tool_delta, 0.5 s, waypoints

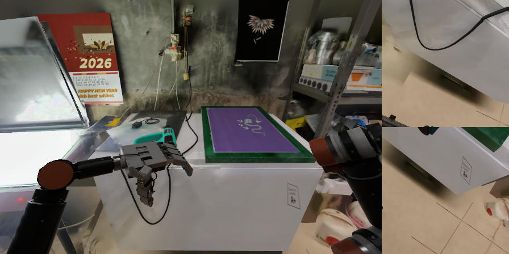R 525 356 488, -32 95 1, -94 -32 -8, 118, tips -101 -40 148, -148 -179 139, -119 -197 137, -91 -216 134. L -106 434 420, -13 99 10, 46 -3 89, 145, tips -105 36 147, -157 205 127, -127 222 126, -95 235 127. Base. Head 0 26. Camera 473, 1 43 90, 100 -1 0

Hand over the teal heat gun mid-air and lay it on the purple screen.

R492527434490518498502t499500500 L470532406499479466499t500500500i500500500m500500500r500500500 B500500500
